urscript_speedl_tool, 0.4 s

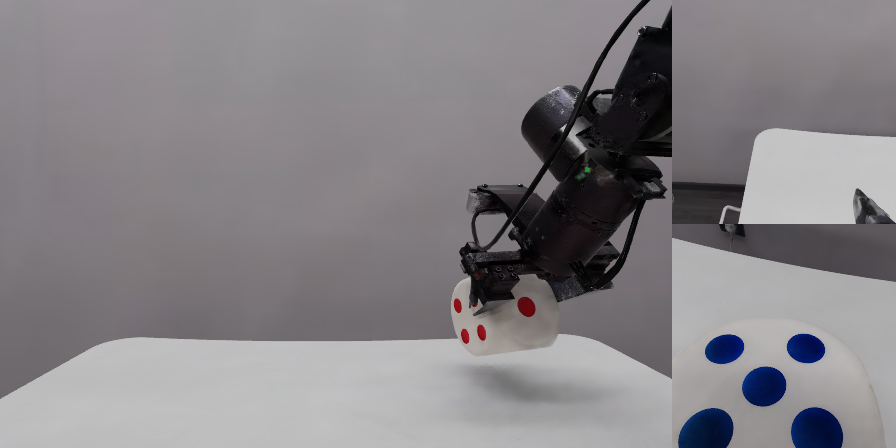R 182 107 450, -20 72 67, 96 -1 29, 73. L -300 -20 290, 2 13 99, 100 -1 -2, 88. Camera 195, 0 4 100, 100 1 0

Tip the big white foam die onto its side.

speedl(in_tool([-0.010, 0.001, -0.023, 0.00, -0.84, 0.00]), a=5) # right
rq_move(75) # right
speedl(in_tool([0.000, 0.000, 0.000, 0.00, 0.00, 0.00]), a=5) # left
rq_move(0) # left
